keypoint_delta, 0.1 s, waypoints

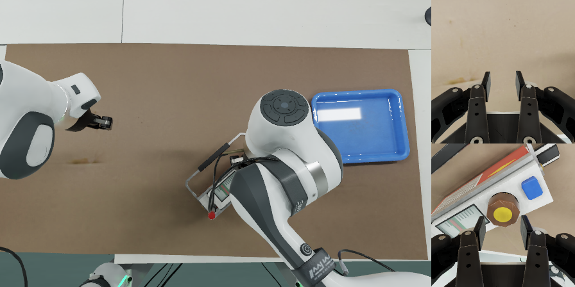R 102 662 10, 0 97 -23, 99 4 16, 45. L -326 643 124, 0 100 0, 99 0 -16, 36. Camera 867, 0 99 11, 100 0 0

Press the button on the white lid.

R514511518550497492470493480 L500500500500500499500500500
